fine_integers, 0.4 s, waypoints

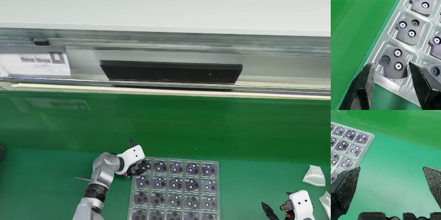R 229 -273 157, 72 35 -60, 38 -92 -8, 82. L 364 137 27, 27 -58 -77, -91 -42 1, 43. Camera 28 36 1013, 50 3 -87, 4 -100 -1
22933,-27341,15650,-25690,-4508,-12650,8220,36377,13705,2710,22344,-14159,8048,4296

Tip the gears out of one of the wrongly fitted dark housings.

22933,-27343,15651,-25691,-4508,-12651,8220,36460,13756,2169,22333,-14141,7945,4332
